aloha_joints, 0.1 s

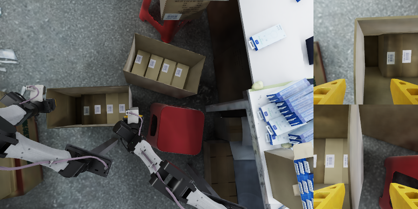R joints 72 165 109 -9 24 44, 237 203 -187, 50 25 -83, 39 -92 -4, 48. L joints 70 134 55 3 12 47, 159 645 -151, 28 15 -95, 37 -93 -4, 48. Camera 271 122 848, 7 -1 -100, 34 -94 4
[1.213, 2.339, 0.967, 0.044, 0.216, 0.819, 0.51, 1.253, 2.884, 1.911, -0.155, 0.417, 0.768, 0.51]

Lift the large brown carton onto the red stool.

[1.228, 2.349, 0.993, 0.038, 0.227, 0.825, 0.51, 1.270, 2.885, 1.940, -0.170, 0.449, 0.783, 0.51]
